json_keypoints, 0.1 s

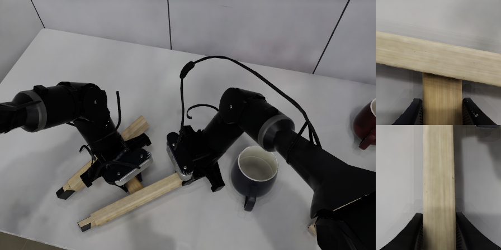R 288 44 28, -28 40 -87, 75 66 6, 21. L 248 148 32, -16 -29 -94, -79 61 -6, 28. Camera 30 -29 625, 54 14 -83, 25 -97 0
{"right": {"points": [321.5, -3.8, 133.2, 272.8, 30.6, 27.0, 304.0, 57.9, 29.6]}, "left": {"points": [266.3, 183.3, 145.5, 228.5, 162.8, 31.0, 266.7, 133.7, 33.7]}}

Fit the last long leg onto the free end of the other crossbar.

{"right": {"points": [317.2, -2.0, 119.2, 269.0, 38.8, 16.6, 283.9, 52.2, 16.9]}, "left": {"points": [264.4, 185.8, 138.0, 227.5, 156.8, 27.1, 243.5, 144.9, 26.7]}}
